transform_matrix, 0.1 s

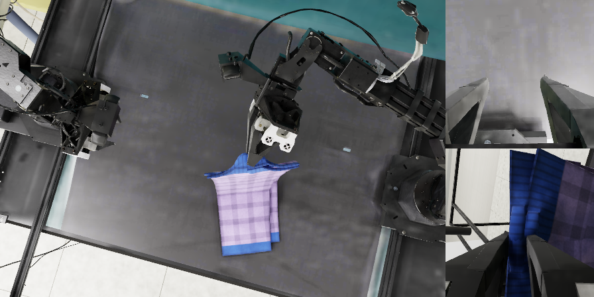R -59 -25 377, -83 20 -52, 55 20 -81, 11. L -50 276 183, 0 -42 -91, -100 2 -1, 43. Camera -161 1 1061, 15 4 -99, 25 -97 0
right matrix: 0.055 0.554 -0.831 -0.059 0.961 0.197 0.196 -0.025 0.272 -0.809 -0.521 0.377; gripper: 0.011
left matrix: -0.016 -1.000 -0.002 -0.050 -0.906 0.016 -0.422 0.276 0.422 -0.005 -0.906 0.183; gripper: 0.043

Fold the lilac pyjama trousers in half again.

right matrix: 0.043 0.609 -0.792 -0.006 0.960 0.195 0.202 -0.011 0.278 -0.769 -0.576 0.327; gripper: 0.000
left matrix: -0.016 -1.000 -0.001 -0.050 -0.907 0.015 -0.422 0.276 0.422 -0.006 -0.907 0.183
